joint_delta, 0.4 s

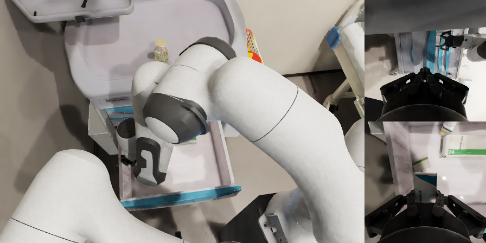R joints 50 71 1 -106 -18 177 25, 303 173 -268, 1 2 -100, -3 -100 -2, 49. L joints -117 98 -12 -96 66 96 27, 15 60 -301, 98 0 -19, 19 0 98, 1. Camera -70 58 769, 46 -6 -88, -13 -99 0

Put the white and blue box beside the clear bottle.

R497479500480499483499499 L500500500500500500500499
